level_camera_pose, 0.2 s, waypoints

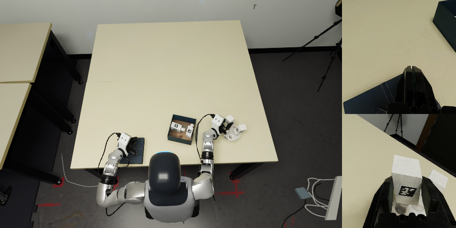R 319 1058 496, 79 17 59, 62 -28 -74, 33. L -203 1067 399, 48 43 76, 85 -1 -53, 0. Camera 1171, -1 89 46, 100 1 0
R580764374579517559562472426033 L449767350548543576585499447000

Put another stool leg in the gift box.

R577763375575518563566472430015
